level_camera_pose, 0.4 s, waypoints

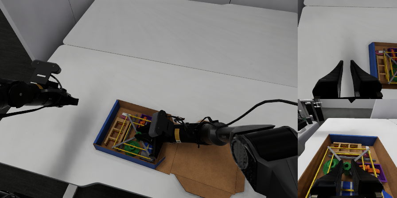R -31 641 323, -87 44 21, 23 -1 97, 19. L -270 538 403, 15 82 55, 96 0 -27, 18. Camera 689, 0 81 59, 100 0 0
R492660331413544521523499597019 L433635351515582555596500473018

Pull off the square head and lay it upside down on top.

R492660331413544521523499597009 L433635351515582555596500473017
